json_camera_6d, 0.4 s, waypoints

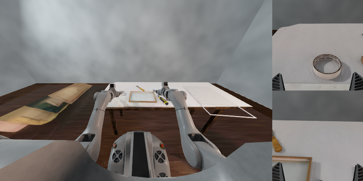R 259 1 871, 0 -8 100, 100 1 0, 119. L -220 25 878, -2 -4 100, 100 -1 2, 119. Base. Camera 547, 0 -86 -50
{"right": {"position": [0.259, 0.001, 0.871], "rotation": [0.005, -0.997, -0.083, 1.000, 0.005, -0.002], "gripper": 0.119}, "left": {"position": [-0.220, 0.025, 0.878], "rotation": [-0.009, -0.999, -0.041, 1.000, -0.009, 0.023], "gripper": 0.119}, "base": [0.000, 0.000, 0.000]}

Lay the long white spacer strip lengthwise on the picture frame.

{"right": {"position": [0.259, 0.001, 0.871], "rotation": [0.005, -0.997, -0.083, 1.000, 0.005, -0.002], "gripper": 0.119}, "left": {"position": [-0.220, 0.025, 0.878], "rotation": [-0.009, -0.999, -0.041, 1.000, -0.009, 0.023], "gripper": 0.119}, "base": [0.019, 0.000, 0.000]}
